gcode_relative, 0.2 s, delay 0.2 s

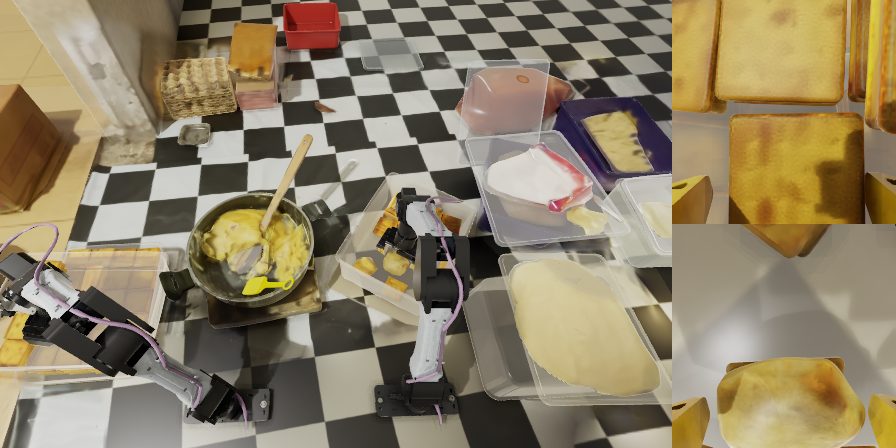R 384 -234 30, -6 4 -100, -53 -85 0, 81. L 182 650 114, -14 49 -86, 99 3 -15, 74. Camera -108 -17 967, 55 -3 -83, -3 -100 1

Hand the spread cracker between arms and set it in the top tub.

T1 G91 G1 X0.0 Y0.1 Z-3.3 A0.0 B0.0 C0.0 S80.1
T2 G91 G1 X-0.2 Y-0.4 Z0.3 A0.0 B0.0 C0.0 S74.5
